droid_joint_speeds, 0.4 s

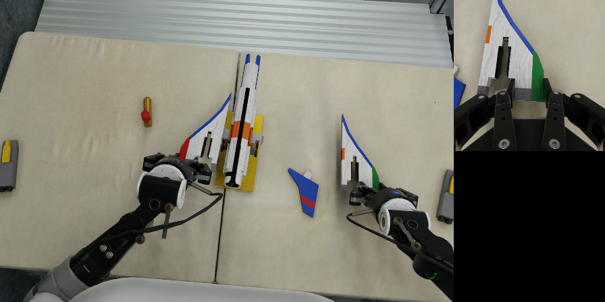R joints -24 -50 54 -96 23 35 31, 426 -327 52, 59 0 -81, 1 -100 1, 39. L joints -20 8 -39 -101 -82 36 -76, 436 88 109, 59 -7 -80, 15 99 3, 39. Camera 98 -28 962, 39 3 -92, 8 -100 0

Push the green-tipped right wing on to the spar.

[-0.12, 0.16, 0.11, -0.25, 0.13, 0.42, 0.20, 1.00, 0.00, 0.00, 0.00, 0.00, 0.00, 0.00, 0.00, 1.00]
